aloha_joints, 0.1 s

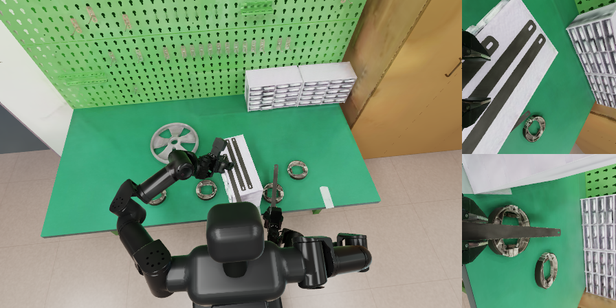R joints -11 -57 82 -120 -52 -20 -77, 329 -214 64, 85 -19 -50, -21 -98 0, 23. L joints -64 38 -65 -104 98 52 30, 516 -7 259, 49 -54 -69, -67 -73 10, 46. Camera -119 5 1371, 52 -2 -85, -6 -100 -2
[-1.120, 0.659, -1.136, -1.814, 1.703, 0.908, 0.520, 0.43, -0.200, -0.992, 1.427, -2.092, -0.909, -0.349, -1.337, 0.22]

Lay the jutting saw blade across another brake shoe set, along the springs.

[-1.083, 0.652, -1.118, -1.885, 1.910, 0.889, 0.796, 0.42, -0.186, -0.959, 1.429, -2.031, -0.899, -0.377, -1.315, 0.00]
